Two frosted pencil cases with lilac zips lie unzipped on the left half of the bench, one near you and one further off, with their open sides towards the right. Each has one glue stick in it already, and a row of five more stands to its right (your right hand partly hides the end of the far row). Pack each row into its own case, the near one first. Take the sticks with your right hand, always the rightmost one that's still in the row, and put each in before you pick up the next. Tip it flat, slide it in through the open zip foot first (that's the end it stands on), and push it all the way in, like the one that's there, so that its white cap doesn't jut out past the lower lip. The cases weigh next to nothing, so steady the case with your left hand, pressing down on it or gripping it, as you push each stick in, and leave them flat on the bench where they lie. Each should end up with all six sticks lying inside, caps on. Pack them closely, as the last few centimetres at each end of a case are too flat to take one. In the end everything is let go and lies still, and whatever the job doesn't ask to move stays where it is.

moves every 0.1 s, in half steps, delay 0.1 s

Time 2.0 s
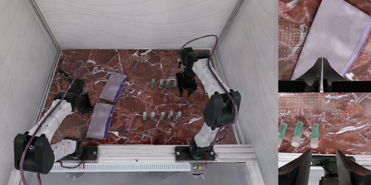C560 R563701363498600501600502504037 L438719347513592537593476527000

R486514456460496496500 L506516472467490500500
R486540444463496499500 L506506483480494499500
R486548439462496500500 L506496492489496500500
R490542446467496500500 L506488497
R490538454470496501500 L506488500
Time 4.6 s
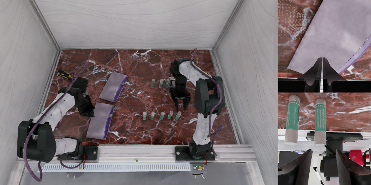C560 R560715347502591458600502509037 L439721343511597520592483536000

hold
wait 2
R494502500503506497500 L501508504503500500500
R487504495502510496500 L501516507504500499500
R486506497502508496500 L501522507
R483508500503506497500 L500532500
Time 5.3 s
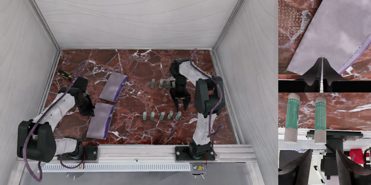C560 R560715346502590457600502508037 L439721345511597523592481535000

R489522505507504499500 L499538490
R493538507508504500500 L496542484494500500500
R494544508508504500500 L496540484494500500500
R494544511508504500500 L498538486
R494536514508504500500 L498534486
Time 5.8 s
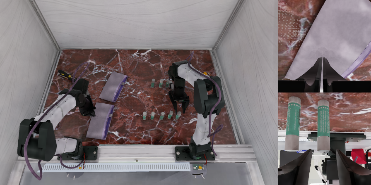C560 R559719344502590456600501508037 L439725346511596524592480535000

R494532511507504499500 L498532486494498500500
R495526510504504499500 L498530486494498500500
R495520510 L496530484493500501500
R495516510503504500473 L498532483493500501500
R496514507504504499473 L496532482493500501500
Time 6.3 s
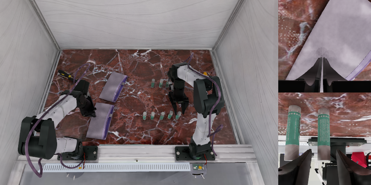C560 R559722345502590457600501507033 L439728346511596525592480535000

R497510506501504499481 L496530482493500501500
R497506503501504499492 L496528482494500500500
R499492501499502499492 L495528480493500501500
R499480499499500499492 L496530479493500501500
R500462500500498500490 L496528479493500501500
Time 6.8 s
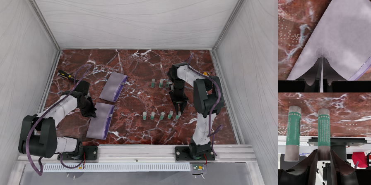C560 R559722344502590457600501507018 L439729346511596524592481535000

R498446504501496501490 L496528479493498501500
R492440529515490510490 L496528479493500501500
R483438552529482516490 L496528479493500501500
R466442563540476525490 L496528479493500501500
R450444566547474530490 L496528479493500501500
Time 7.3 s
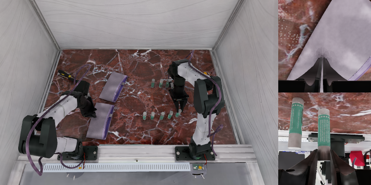C560 R558717347501591459599504511018 L439729346511596524592480535000

R429448556551472534490 L496528479493500501500
R416454551553472538490 L496528479493500501500
R404456538554472540490 L496528479493500501500
R397456528554472543490 L496528479493500501500
R396456515553472544490 L496528479493500501500
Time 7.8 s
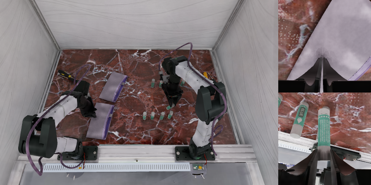C560 R545710353490598481594516529018 L439729346511596524592480535000

R397456504550472544490 L496528479493500501500
R423466509539480535490 L496528479493500501500
R422464513539480535490 L496528479493500501500
R418462515541480538490 L496528479493500501500
R404460509547476541490 L496528479493500501500
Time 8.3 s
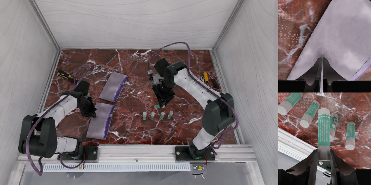C560 R531705350474596496585525547018 L439729346511596524592480535000

R391450504552474547490 L496528479493500501500
R384454505554474548490 L496528479493500501500
R382464507551476548490 L496528479493500501500
R403472514541484541490 L496528479493500501500
R403482511539486538490 L496528479493500501500
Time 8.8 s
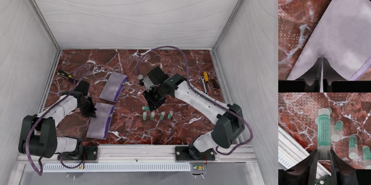C560 R516703344456589509569527567018 L439729346511596524592480535000

R401486511540486539490 L496528479493500501500
R411484510537488536490 L495528477493500501500
R405486507539484538490 L496528479493500501500
R401486514543484542490 L496528479493500501500
R410482516540486539490 L496528479493500501500
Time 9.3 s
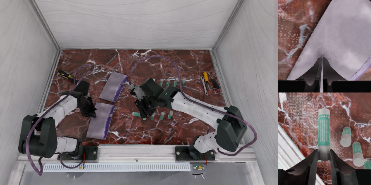C560 R504709339445583511556526579018 L439729346511596524592480535000

R403484514541480544490 L496528479493500501500
R397478523545478551490 L496528479493500501500
R392482522549472555490 L496528479493500501500
R390486521554470557490 L496528479493500501500
R392480522555470558490 L496528479493500501500
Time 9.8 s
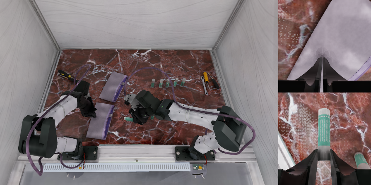C560 R494718335432572513541521589018 L439729346511596524592480535000

R399476521551472557490 L496528479493500501500
R410464521545476551490 L496528479493500501500
R427456522536482543490 L496528479493500501500
R440454521530486538490 L496528479493500501500
R453460517523490530490 L496528479493500501500
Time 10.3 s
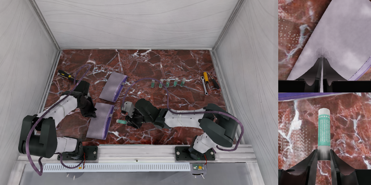C560 R484724335420559514525511596018 L439729346511596524592480535000

R461470512518492525490 L496528479493500501500
R464474509515494522490 L496528479493500501500
R469476508514494520490 L496528479493500501500
R470476506514494520490 L495528477493500501500
R470474509514494520490 L496528479493500501500
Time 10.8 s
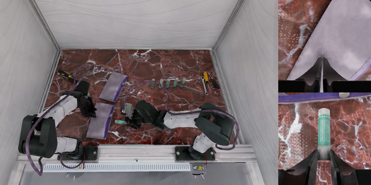C560 R483726335418556513522508597018 L439729346511596524592480535000

R469468510514494520490 L496528479493500501500
R469464510512496519490 L496528479493500501500
R469460510512496519490 L496528479493500501500
R470462512512496519490 L495528477493500501500
R470462512512496519490 L495528477493500501500
R470460512512498519490 L496528479493500501500
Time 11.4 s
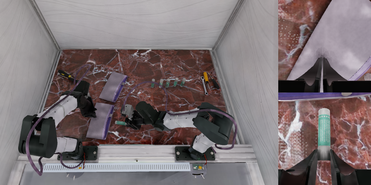C560 R483727334418556513520508598018 L439729346511596524592480535000

R471462513511498517490 L496528479493500501500
R477468511509498516490 L495528477493500501500
R481474509507500513490 L496528479493500501500
R486480508504500510490 L496528479493500501500
R491488505 L496528479493500501500
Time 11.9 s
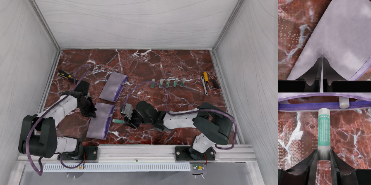C560 R480723335414549514519505598018 L439729346511596524592480535000

R497496503 L496528479493500501500
L495528477493500501500
L495528477493500501500
L496528479493500501500
L496528479493500501500
R501492530502506496490 L496528479493500501500
R503480558503508492490 L495528477493500501500
R501472576506512489490 L496528479493500501500
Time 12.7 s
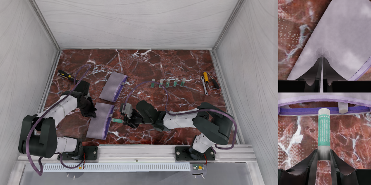C560 R479722336413548514519504598018 L439729346511596524592480535000

R497474564506506492490 L495528477493500501500
R498492532502498490490 L496528479493500501500
R499522499497492489490 L496528479493500501500
R498538483496490490490 L495528477493500501500
R496528487497494494490 L495528477493500501500
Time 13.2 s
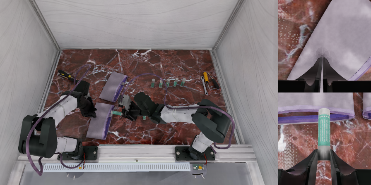C560 R478719345415550518521502598018 L439729346511596524592480535000

R499524484499494496490 L495528477493500501500
R499518482499494499490 L496528479493500501500
R499520476499492499490 L496528479493500501500
R502524473497492497490 L496528479493500501500
R506524478499494496490 L496528479493500501500
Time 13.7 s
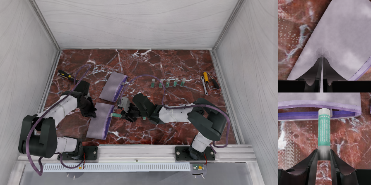C560 R477723343416552515519503598018 L439729346511596524592480535000

R508524479499494496490 L495528477493500501500
R508522479499494496490 L495528477493500501500
R509526478497494494490 L496528479493500501500
R511528476497494494490 L495528477493500501500
R509524480497496494490 L495528477493500501500
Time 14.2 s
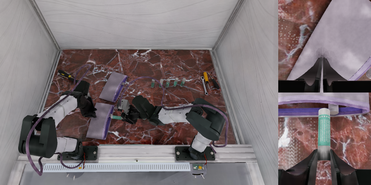C560 R477725341416553512517504598018 L439729346511596524592480535000

R509520483499496496490 L495528477493500501500
R507514487 L496528479493500501500
R507512487 L496528479493500501500
R507512487 L496528479493498501500
R507514487 L495528477493500501500
R507512490 L495528477493500501500
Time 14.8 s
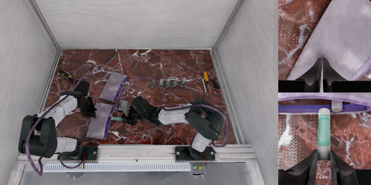C560 R478727340416554511516505599018 L439729346511596524592480535000

R504506496 L496528479493500501500
L495528477493500501500
L496528479493500501500
L496528479493500501500
L496528479493500501500
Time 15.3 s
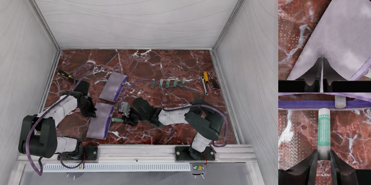C560 R478728339417555510515505599018 L439729346511596524592480535000

L495528477493500501500
L495528477493500501500
R480486505498502504490 L496528479493500501500
R460472513497504511490 L495528477493500501500
R446478515498502513490 L496528479493500501500
R433482522501502516490 L496528479493500501500
R426482526502502520490 L495528477493500501500
R427484528502502520490 L495528477493500501500
R427478530504502521490 L496528479493500501500
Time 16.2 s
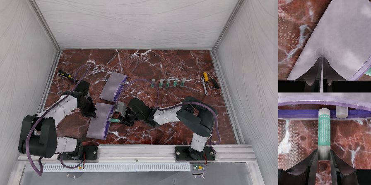C560 R472731340415553509515506599018 L439729346511596524592480535000

R428476532502504520490 L496528479493500501500
R436476525502502517490 L495528477493500501500
R444478520501502516490 L495528477493500501500
R456478514501502513490 L495528477493500501500
R464478512501502510490 L496528479493500501500
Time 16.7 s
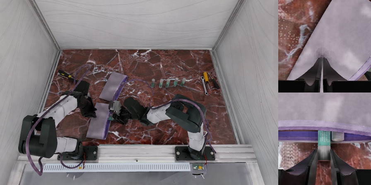C560 R463732343412547510514506599018 L439729346511596524592480535000

R481466518505502509518 L496528479493500501500
R495454524510504510518 L496528479493498501500
R506456521508504509515 L495528477493500501500
R515456516508504509500 L495528477493500501500
R528460509505504509500 L495528477493500501500
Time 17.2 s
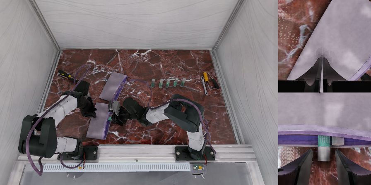C560 R462732344412546510514505599035 L439729346511596524592480535000

R538462508505504509500 L496528479493500501500
R532466511505504509500 L495528477493500501500
R526466513505506509500 L496528479493500501500
R501480516503508506472 L496528479493500501500
R483496516499512501472 L495528477493498501500
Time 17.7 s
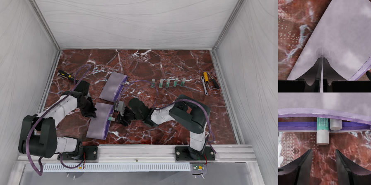C560 R469731343412546511515505599030 L439729346511596524592480535000

R468500516499510499481 L495528477493500501500
R460508519497510497500 L495528477493500501500
R450500520499508499500 L495528477493500501500
R450492520499508499500 L495528477493500501500
R456490520499508499500 L495528477493500501500
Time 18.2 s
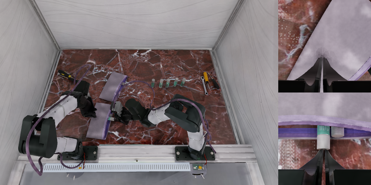C560 R464733343412546511515505599002 L439729346511596524592480535000

R461490520499508499500 L495528477493500501500
R470492518499508499500 L496528479493500501500
R477494516499508499500 L496528479493498501500
R511486517496512496500 L495528477492498500500
R541478517493516493500 L495528477493500501500
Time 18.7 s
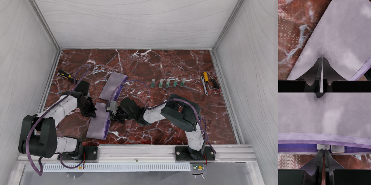C560 R459733344412546511515505599002 L439729346511596524592480535000

R562478513485522478500 L495528477493500501500
R578476504477524467500 L495528477493500501500
R585462505474528458500 L495528477493500501500
R589456504470530454500 L495528477493500501500
R592446504469530450500 L496528479493500501500
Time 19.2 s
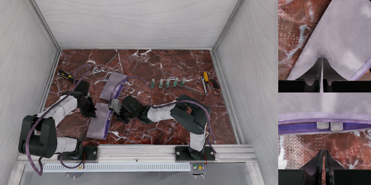C560 R469731343420559511522511597002 L439729346511596524592480535000

R596436503468530448500 L495528477493498501500
R608438500465528445500 L496528479493498501500
R618442496463528444500 L496528479493500501500
R626444494462526442534 L495528477493500501500
R629444491463524441534 L495528477493500501500
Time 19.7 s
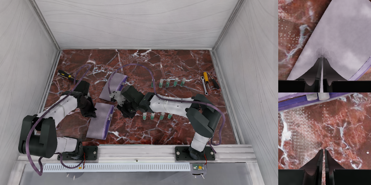C560 R482722344439579508538520590007 L439729346511596524592480535000

R629436488462522442525 L495528477493500501500
R629436488462518442500 L495528477493500501500
R638438486459516439500 L495528477493500501500
R645442482457516437500 L495528477493500501500
R652442477455512435500 L495528477493500501500
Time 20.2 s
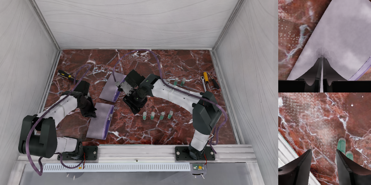C560 R498709346461592497553524581036 L439729346511596524592480535000

R654434473455510438500 L495528477493498501500
R645440482459510442500 L495528477493498501500
R639448487463512444500 L495528477493498501500
R623484496472520450500 L495528477493500501500
R612514505480526453500 L495528477493500501500
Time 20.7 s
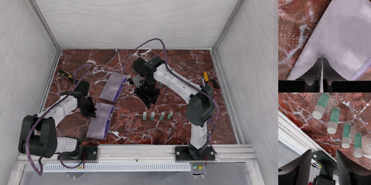C560 R518702349485597481566524571036 L439729346511596524592480535000

R586520498487520463500 L495528477493500501500
R588532494484522460500 L495528477493500501500
R587536490483524458500 L495528477493500501500
R578532490484522463500 L495528477493500501500
R577528488485524464500 L495528477493500501500
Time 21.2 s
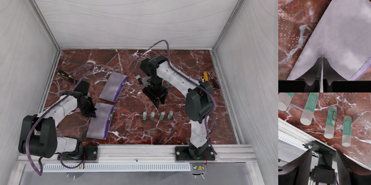C560 R530707351498597475578517561036 L439729346511596524592480535000

R570520484488520467500 L495528477493498501500
R567514481487518468500 L496528479493498501500
R561510481488516470500 L496528479493500501500
R553508480487514471500 L495528477493500501500
R547508477487510474500 L495528477493500501500
